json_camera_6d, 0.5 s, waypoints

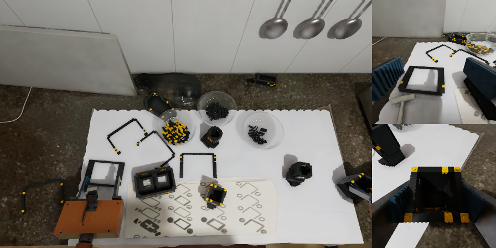R 581 202 700, -35 -24 90, 85 -48 21, 54. L -264 181 664, -3 -71 70, 100 0 4, 88. Camera 798, 1 -38 -92
{"right": {"position": [0.581, 0.202, 0.700], "rotation": [-0.382, -0.845, -0.373, 0.854, -0.477, 0.206], "gripper": 0.054}, "left": {"position": [-0.264, 0.181, 0.664], "rotation": [0.027, -0.704, -0.710, 0.999, -0.005, 0.042], "gripper": 0.088}}

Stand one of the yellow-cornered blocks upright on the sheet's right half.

{"right": {"position": [0.564, 0.182, 0.642], "rotation": [-0.384, -0.844, -0.375, 0.854, -0.479, 0.204], "gripper": 0.013}, "left": {"position": [-0.265, 0.181, 0.664], "rotation": [0.027, -0.704, -0.709, 0.999, -0.005, 0.042], "gripper": 0.088}}
